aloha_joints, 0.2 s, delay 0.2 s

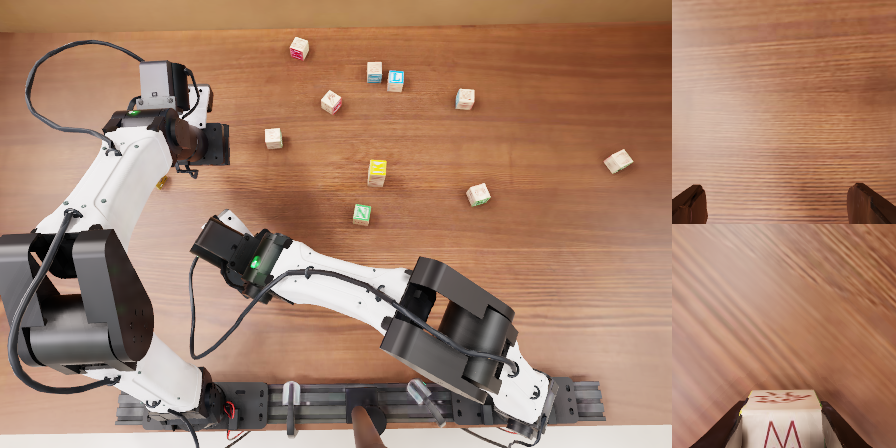R joints 64 126 88 -30 8 16, 242 187 22, 29 28 -91, 71 -70 1, 30. L joints 2 106 75 -35 0 2, 433 264 86, 41 -1 -91, -1 -100 0, 64. Camera 64 30 787, 30 1 -95, -1 -100 -1
[0.033, 1.853, 1.318, -0.618, 0.008, 0.036, 0.67, 1.110, 2.195, 1.539, -0.524, 0.143, 0.283, 0.32]

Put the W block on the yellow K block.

[0.033, 1.853, 1.318, -0.618, 0.008, 0.036, 0.68, 1.113, 2.125, 1.534, -0.558, 0.147, 0.285, 0.15]
